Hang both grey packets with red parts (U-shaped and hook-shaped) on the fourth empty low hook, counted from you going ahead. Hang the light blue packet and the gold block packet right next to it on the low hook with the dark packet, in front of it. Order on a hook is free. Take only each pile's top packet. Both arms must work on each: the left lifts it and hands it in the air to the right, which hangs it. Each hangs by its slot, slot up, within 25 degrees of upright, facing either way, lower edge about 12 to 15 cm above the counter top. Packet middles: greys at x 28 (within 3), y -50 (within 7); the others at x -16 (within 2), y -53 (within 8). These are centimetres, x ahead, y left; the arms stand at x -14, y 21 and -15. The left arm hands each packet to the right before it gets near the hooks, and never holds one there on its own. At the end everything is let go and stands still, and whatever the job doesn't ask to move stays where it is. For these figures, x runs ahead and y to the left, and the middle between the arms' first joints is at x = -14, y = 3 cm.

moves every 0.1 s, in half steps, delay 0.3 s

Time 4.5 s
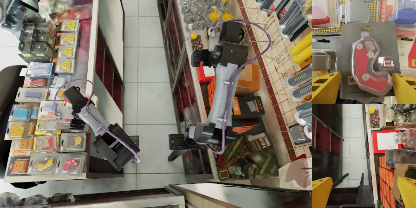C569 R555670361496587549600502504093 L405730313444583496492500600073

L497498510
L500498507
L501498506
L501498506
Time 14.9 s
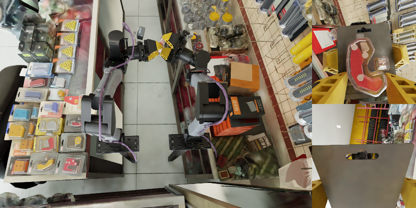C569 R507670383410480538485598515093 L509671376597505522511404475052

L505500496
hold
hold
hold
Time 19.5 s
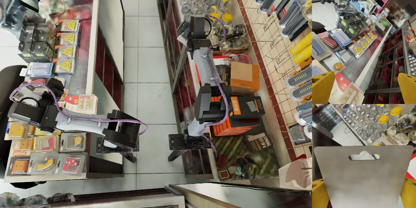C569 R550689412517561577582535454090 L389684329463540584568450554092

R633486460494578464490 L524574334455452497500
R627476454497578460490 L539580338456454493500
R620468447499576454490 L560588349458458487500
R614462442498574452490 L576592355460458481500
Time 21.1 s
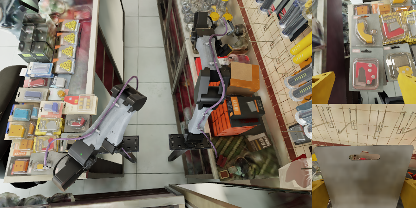C569 R589687399588540525528498404090 L409712262434575503508503600092

L503506502
hold
hold
hold
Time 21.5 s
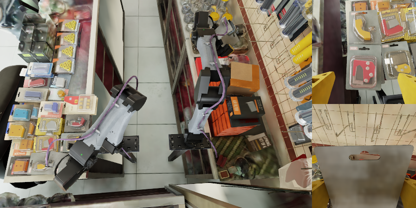C569 R590686399589539525527498404090 L411714263436577505507500600092

L496498502
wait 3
R518506499500502500490
R537510497500506500490
R565518493500510500490
R582526493500512500490
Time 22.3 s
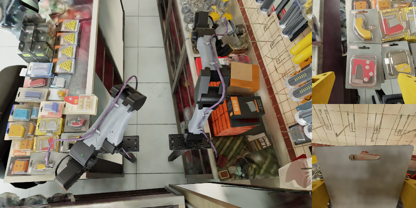C569 R590686398589539524527498404090 L411714263436577504507500600092

R577536499497508500490
R566544504497504500490
R543548512
R530544517499492504490
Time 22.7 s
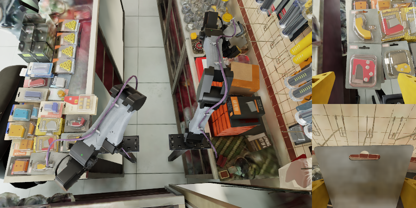C569 R603687395591538515517499401090 L411714263436577504506500600092

R518536520502492504490
R512530521502492504490
R506526519502492504490
R503526517499492504490
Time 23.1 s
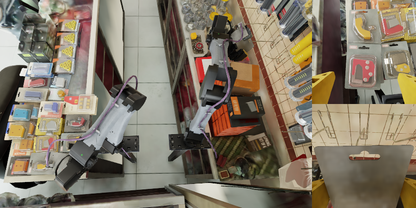C569 R610691395592538513515497401090 L411714263436576505506499600092

R501524513499492504490
R499522512499492504490
R497522510499492504490
R497520510499494504490
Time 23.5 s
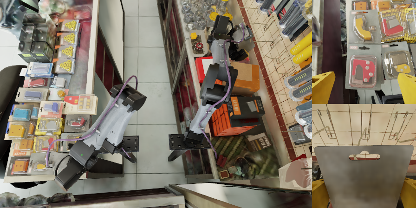C569 R612692396592537513515498401090 L411714263435576504506499600092

R496522509499494504490
R496520509499494504490
R497518508500494503490
R498512506
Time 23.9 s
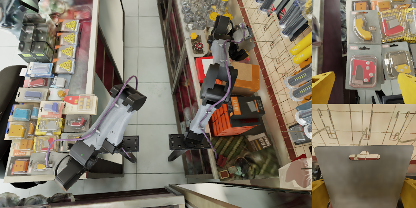C569 R612693397592538514516498401090 L410714263435576504506500600092

R499504504
hold
R500496500
hold
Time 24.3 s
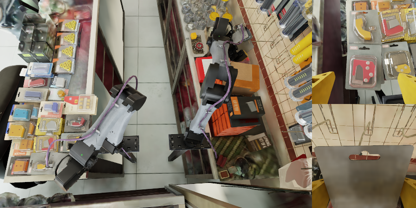C569 R611696397591539516519497402090 L410714263435576504506500600092

hold
hold
hold
hold
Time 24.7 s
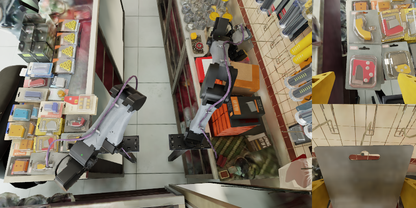C569 R611696398591539516519498402090 L410714263435576504506500600093

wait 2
R501496498
R501498498 L507510490492506501492
R501500498 L512520479483510503492
R503502500500500503490 L514534471475502507495
R506502502502498504490 L511538461469494512500
R508502503 L506544482475496511500
R506502505504498505490 L502538494477500511500
R504502508505496506490 L495532496492504501500
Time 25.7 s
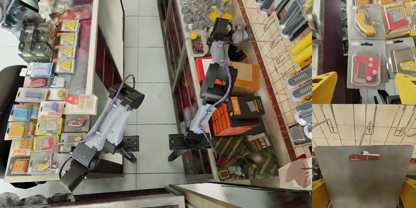C569 R612696397590539516519498402090 L413721261435576501506503600085

R503502512508494506490 L494530495507504493500
R505502514510494507490 L491520491513506489500
R508502513509494509490 L493518493513504489500
R505500511505496506490 L491500489
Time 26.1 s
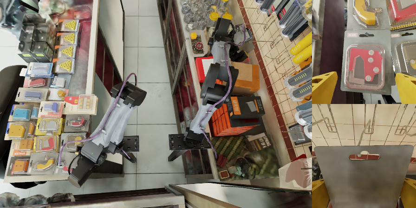C569 R613697398589541517519499402090 L413727262433575499506507600085

R501498508505496504490 L492488487
R499496509506496502490 L497488490
R499494509 L497486490
R497496508 L497486490
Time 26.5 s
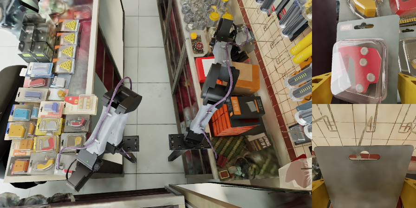C569 R614698398588543519520501402090 L413732262437578506507498600085

R498494506 L497488490
R499494504 L497488490
R498494503 L499492494
R499494502 L501496498
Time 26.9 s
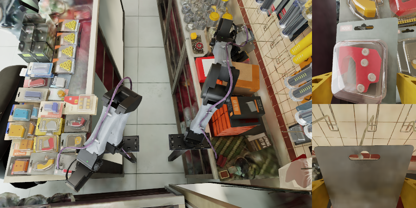C569 R614698399588544520521503402090 L413731262437577506507499600085

R500494500
R500494500
R500494500 L504502501
R498496499 L503502500
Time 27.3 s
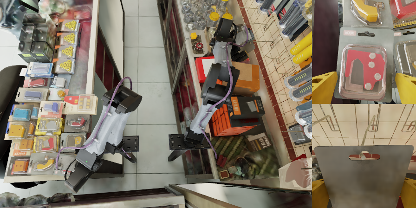C569 R613698399587544521522504403090 L412730261436577504508501600085

R498496499
R500496500
R498496499
R498496499
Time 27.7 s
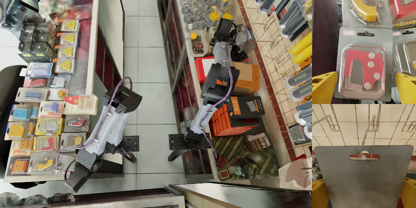C569 R613698399587544521522504403090 L412730261437577505508501600085

R508496503499502494490 L500502500500500500492
R515498506498504489490 L500500500500500500492
R520502507496506485490 L500500500500500500483
R525512506495508484490 L500500500500500500483
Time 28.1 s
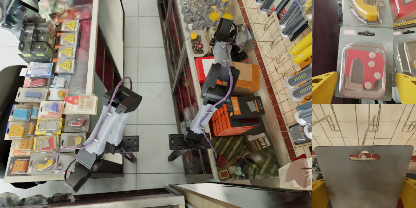C569 R614698399587544522522504403090 L412730261437578504508501600081

R529520504493510483490 L500500500500500500483
R534526505493512483490 L500498500500500500483
R543524502495516484490 L500498500500500500483
R548520498496518485490 L500496500500500500492
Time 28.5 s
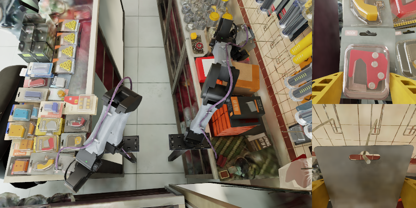C569 R614697401589540522523502403090 L412730261437578504508501600062

R552516496497520488490 L500494500500500500492
R554510497499520487490 L500492500500500500492
R554506500501520488490 L500476500
R548506505500516490490 L501462498
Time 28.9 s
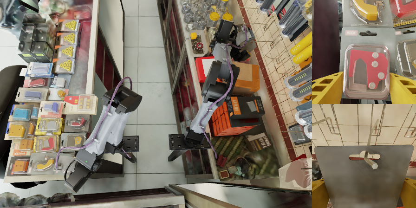C569 R618700401591537518520499402090 L413730261437578504508501600061

R531506508499512492490 L503432500
R520506507497508493490 L506408505500502503490
R513506507497508493490 L494398523505510504490
R513508507499506494490 L483398540511516505490
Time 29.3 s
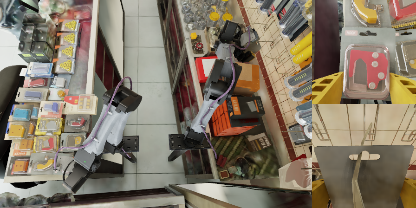C569 R625700400593533513514499401090 L412725260438578505508500600061

R513508507499508494514 L454420578521528508490
R513508507499506494500 L429436604533538509490
R502504504 L416450632541542508490
R490504500497500500500 L416452639545538506490
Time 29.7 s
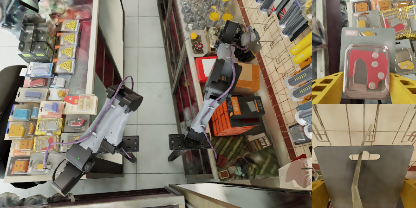C569 R625700400594532512513499401090 L409707262436577507516504599061

R474500498496496502500 L426448649545536506490
R458496497496492502500 L432440651544534507490
R445492494496494502500 L444438655544534505490
R429488493496496505500 L456440659543534502490
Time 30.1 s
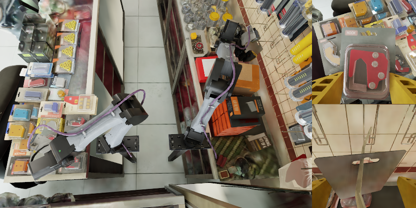C569 R626700401595530510511500401092 L398703285445574539544486589061

R401468487498494506500 L477440664542534496490
R381452480497492508500 L493438666541536495490
R366432477499486512500 L512438664539536491490
R362424476499480514500 L526440662537536487490
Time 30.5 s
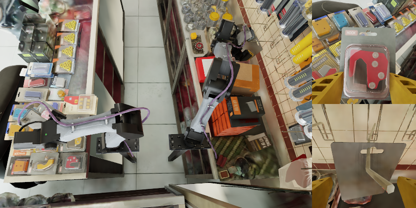C569 R619700402594531512513498401092 L393697311460568562563471572061

R370436478498472520500 L544440658535536483490
R378454481496466526500 L556440654534536480490
R388484495496454536500 L575440646532536479490
R390506512497446545500 L585442641530538475490
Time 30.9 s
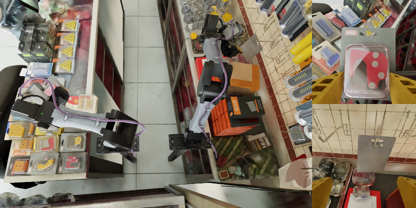C569 R598690403591534522524500403092 L400692337483562577574457551061

R389516521499438549500 L598442631528538476490
R382524526498430548500 L606442624524538473490
R371524525497422545500 L619442611523538472490
R361516528501418543500 L628442603521540471490
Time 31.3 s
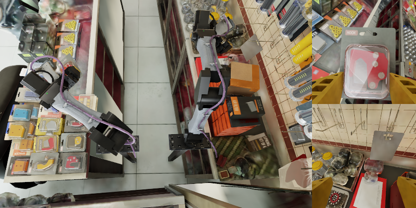C569 R584686406579545541542509410092 L415687359509555583577443529061

R354500525507416542500 L636444589517540470490
R347488520511414540500 L642444581515540469490
R343476512515414538500 L648444565512540469490
R342470504517414535500 L653444554511540468490
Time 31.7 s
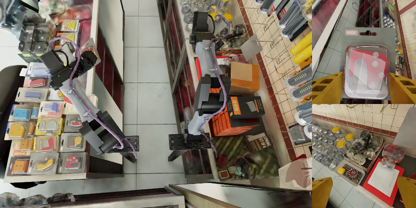C569 R569689410552558563566519428092 L438683375536550579572432510061

R345466499521420540500 L658444541508540469490
R351464493524424545500 L660444532505540469490
R363464492527436554500 L660446518502542470490
R372462489529442563500 L663446507501542468490
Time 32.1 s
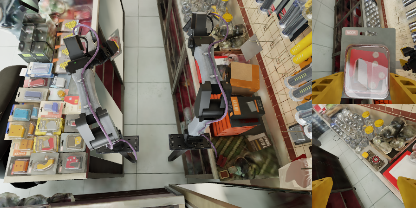C569 R552686413518559579582535455092 L464679383559544568562422496061

R379456483528448574500 L634452499502534474490
R383448477526450580500 L607456496502528477490
R388440463522450582500 L555460503506516482490
R395432454520448581500 L523464509509508487490
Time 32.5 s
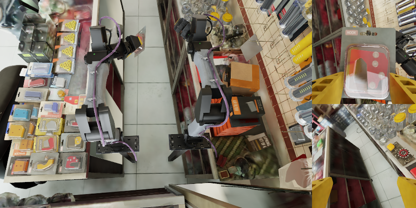C569 R537684414487550586579558478092 L491676383578539549550414488061

R401430438516444581500 L506470512511502491490
R408430426512440578500 L503472512513502492490
R411434408509434573500 L502472511512502494490
R413436392505428568500 L502474511512502494490
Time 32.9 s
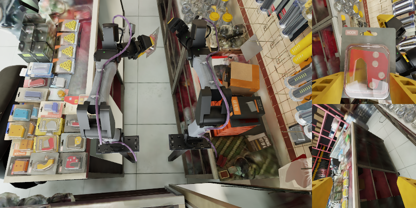C569 R525681411457533584555583495092 L498675381582536544546412487061

R418440374501422563500 L503476510511504495490
R425444359499418556500 L501480508511502495490
R440456365497424542500 L501488506507502497490
R452464376496432529500 L498494503
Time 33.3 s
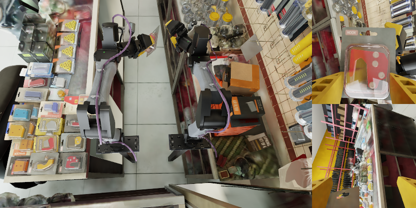C569 R515676402431513571525597506092 L498673382583534544544411485061

R465470405499450519500
R476478428500464510500 L497502500
R483486445498476506500 L497502500
R487492453498480503500
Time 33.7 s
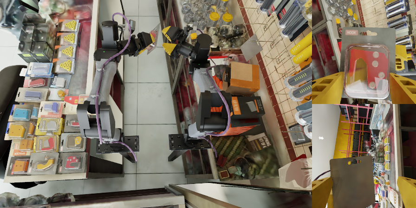C569 R509672390414500550504600508092 L499671383584531544542411482061

R489496457498484503500
R491498459497484500500
R492498467499486502500
R495498479500490500500
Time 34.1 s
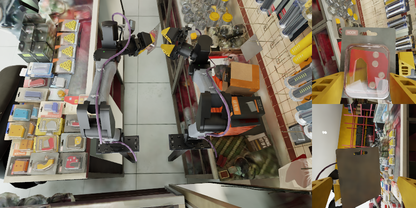C569 R508670387411498546502600509092 L498671383584531545542411482061

R497506490497494500500
R500506497
R500504500
hold
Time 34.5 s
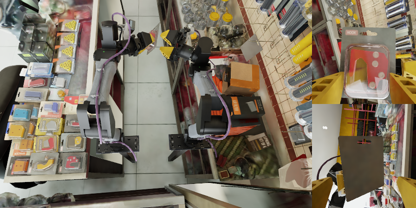C569 R507669383409497541501600509092 L498671383584531545542411482061

R500504503
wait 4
L515502489500504500490
L531500478502508501490
L546500471502514501490
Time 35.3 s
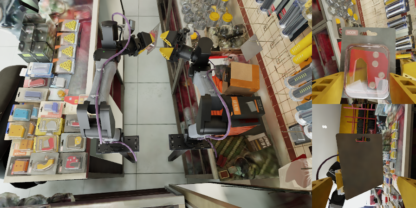C569 R507670382408497540500600508092 L498671383584531544542411482061

L555500466502516501490
L553500464502516501490
L550500465502516501490
L545500466502514501490
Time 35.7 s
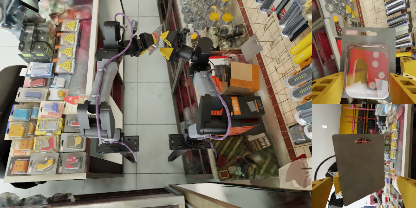C569 R507670382408497540500600508092 L503671381586531540541411480061

L542500466502514501490
L528500476502508501490
L516500482
R500500500500500503500 L503500490495508494490
